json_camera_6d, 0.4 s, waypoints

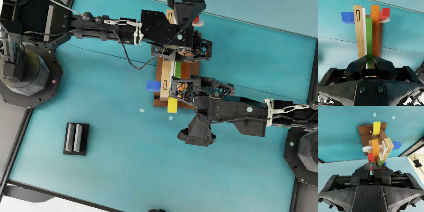R 95 -63 818, -9 -31 94, -98 -11 -13, 0. L 54 -144 863, 0 -2 100, 100 8 0, 15. Camera 979, 0 -23 -97
{"right": {"position": [0.095, -0.063, 0.818], "rotation": [-0.148, 0.943, 0.299, -0.985, -0.113, -0.133], "gripper": 0.000}, "left": {"position": [0.054, -0.144, 0.863], "rotation": [0.078, -0.997, -0.016, 0.997, 0.078, -0.002], "gripper": 0.015}}

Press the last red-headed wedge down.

{"right": {"position": [0.104, -0.051, 0.841], "rotation": [-0.135, 0.948, 0.289, -0.988, -0.108, -0.107], "gripper": 0.000}, "left": {"position": [0.056, -0.145, 0.864], "rotation": [0.087, -0.996, -0.018, 0.996, 0.087, -0.010], "gripper": 0.000}}
